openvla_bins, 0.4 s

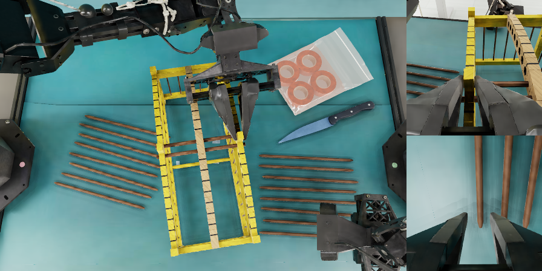R 299 203 640, -1 31 95, 7 -95 31, 20. L 59 -4 528, 15 99 1, -99 15 -3, 9. Camera 694, -1 -29 -96

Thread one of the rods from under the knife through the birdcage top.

128 129 132 128 130 128 83 128 128 128 128 128 128 0
